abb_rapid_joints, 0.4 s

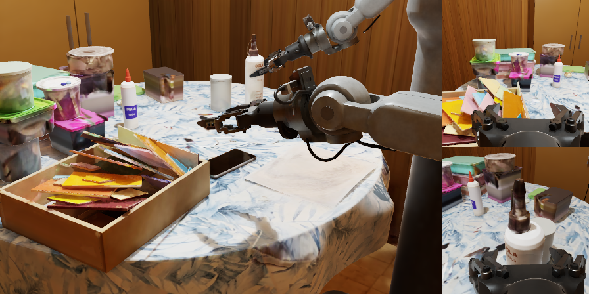R joints 32 21 -109 88 91 17 -2, 618 -355 143, 81 33 -49, 38 -93 1, 89. L joints 99 -75 -34 -130 -11 17 2, 411 209 205, 95 -15 -26, -15 -99 1, 89. Camera -79 995 539, 47 -79 -40, -86 -52 0
T_ROB_R: MoveAbsJ [32.0,20.5,-109.2,88.2,91.3,16.8,-2.1], vmax, fine, tool0;
T_ROB_R: g_MoveTo 89.3;
T_ROB_L: MoveAbsJ [99.0,-75.1,-34.0,-129.6,-10.9,16.7,2.3], vmax, fine, tool0;
T_ROB_L: g_MoveTo 89.4;

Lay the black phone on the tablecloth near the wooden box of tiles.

T_ROB_R: MoveAbsJ [33.6,17.7,-109.8,90.4,89.7,15.6,-2.1], vmax, fine, tool0;
T_ROB_R: g_MoveTo 89.4;
T_ROB_L: MoveAbsJ [97.7,-72.9,-34.1,-129.9,-10.7,19.2,3.8], vmax, fine, tool0;
